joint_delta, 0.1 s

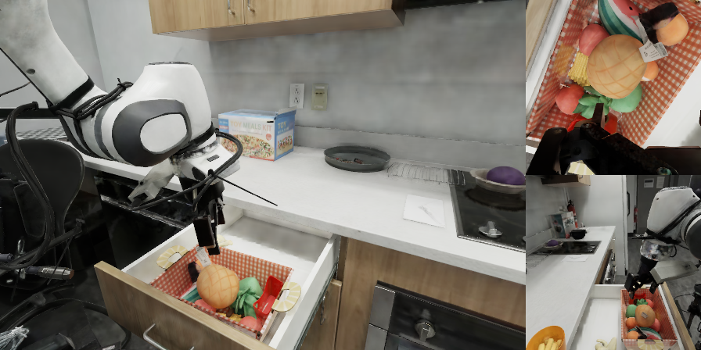R joints -1 -7 12 -156 0 160 55, 438 78 222, 18 1 -98, 67 73 13, 89. Camera 173 -346 551, 64 68 -36, 73 -69 -1

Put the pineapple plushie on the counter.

R482535510532482451632500
